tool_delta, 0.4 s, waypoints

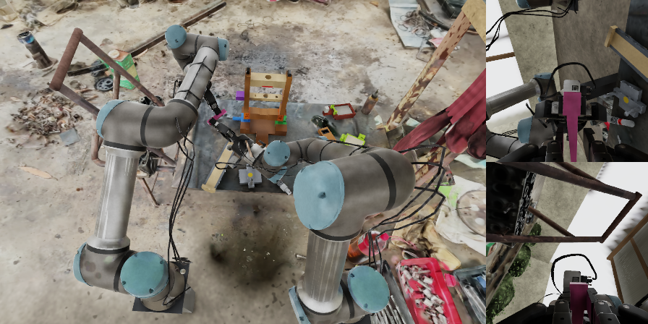R -91 787 680, -77 -18 61, -11 -91 -41, 21. L -75 772 716, 51 28 -81, 9 92 38, 26. Camera 1015, 2 84 54, 100 -2 0

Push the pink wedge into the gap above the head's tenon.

R500500500500500500479 L502495466496503502501
